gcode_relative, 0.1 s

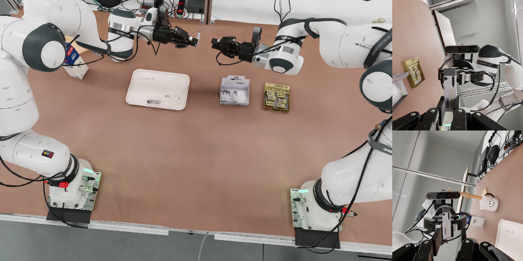R 548 -35 297, 29 96 -8, 23 -14 -96, 33. L 542 50 301, -15 -99 -8, -23 -4 97, 16. Camera -210 -8 1085, 41 2 -91, 9 -100 2

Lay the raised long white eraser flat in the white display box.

T1 G91 G1 X1.0 Y1.4 Z0.4 A0.7 B-0.3 C-0.1 S33.6
T2 G91 G1 X0.3 Y-2.2 Z1.6 A-0.8 B-0.6 C0.0 S0.0
